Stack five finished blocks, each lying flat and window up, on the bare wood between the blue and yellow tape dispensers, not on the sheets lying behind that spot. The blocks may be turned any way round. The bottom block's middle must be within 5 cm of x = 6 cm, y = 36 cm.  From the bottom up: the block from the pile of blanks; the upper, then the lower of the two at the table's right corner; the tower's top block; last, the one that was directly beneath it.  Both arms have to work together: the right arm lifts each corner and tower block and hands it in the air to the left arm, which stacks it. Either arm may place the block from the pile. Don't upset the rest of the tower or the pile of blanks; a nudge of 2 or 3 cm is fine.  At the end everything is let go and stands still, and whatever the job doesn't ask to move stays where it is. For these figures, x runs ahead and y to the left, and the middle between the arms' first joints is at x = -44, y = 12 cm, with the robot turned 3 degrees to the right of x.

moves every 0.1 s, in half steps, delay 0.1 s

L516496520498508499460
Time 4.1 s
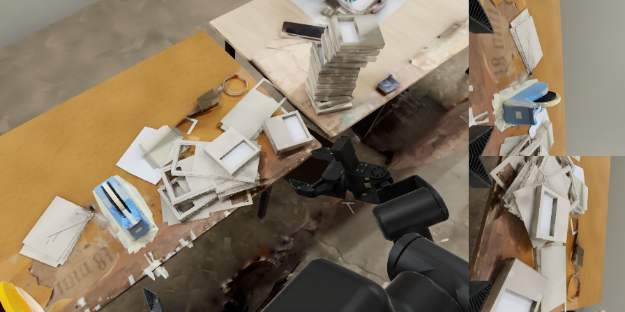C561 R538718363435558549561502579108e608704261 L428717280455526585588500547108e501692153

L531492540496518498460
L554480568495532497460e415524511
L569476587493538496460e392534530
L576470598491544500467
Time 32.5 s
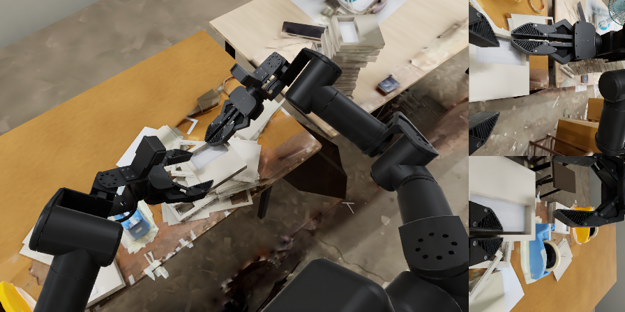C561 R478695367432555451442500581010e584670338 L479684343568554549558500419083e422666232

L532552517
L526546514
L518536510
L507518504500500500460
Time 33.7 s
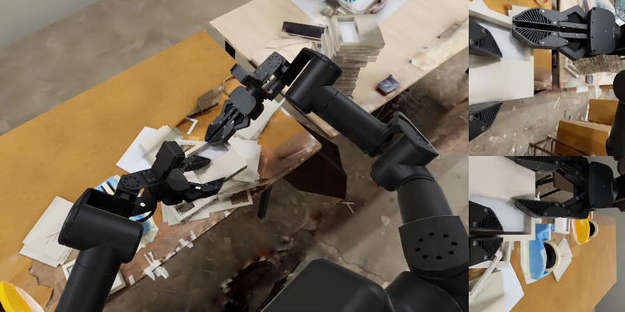C561 R478694367432555451442500581010e584670338 L485694346568554549559500419059e426671235

hold
R499500502500500500528
R499500502500500500528
R499500502500500500523
R502504501499502497509 L502496501
L502496501
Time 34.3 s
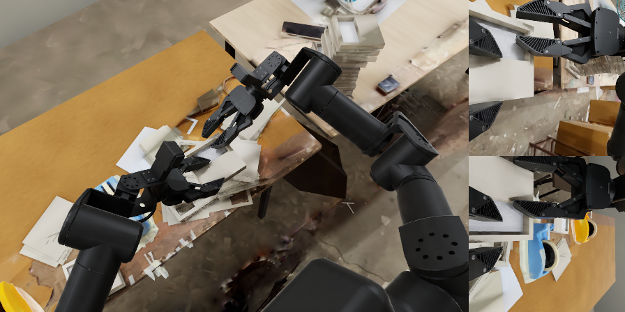C561 R478694367432554451442500581034e584670338 L485695346568555549560499420059e426671235

L502496501
hold
hold
R511484508
R523464517
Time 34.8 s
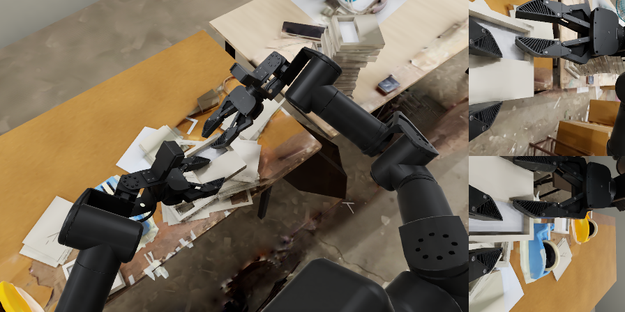C561 R478694368432555451442501581036e585669338 L485694346568555549559499420059e426671235

R547442530502512501500
R569430540501524503500
R586444538502536501540 L483502486502490501490
R588464532501546498540 L467504473502480501490
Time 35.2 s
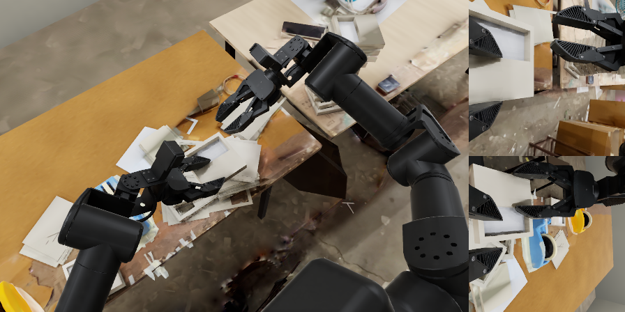C561 R488682374426554460453500588042e595665337 L485694346567554550560500420059e425672233

R592474527501548498536 L439508453497468501490
R593474526501546498518 L425508441498460499490
R595476526499546497508 L414508435500454500490
R595476526499548497500 L413512430500450500490
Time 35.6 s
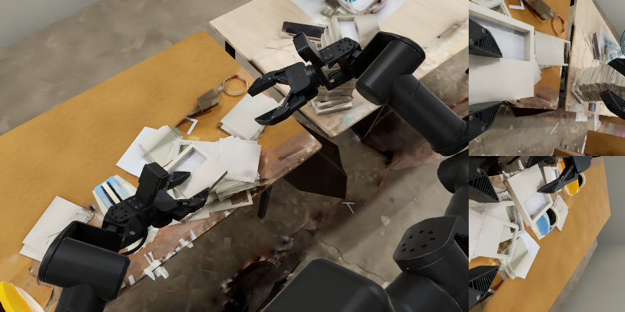C561 R506675381416554489486500599081e617660329 L472695337552555566578500438059e423677219

R593478526499548497500 L414510428500450500490
R591474525501548498500 L414510428498452499490
R590468526500548500500 L413510430498452499490
R588464527501548503500 L409510428500450500490
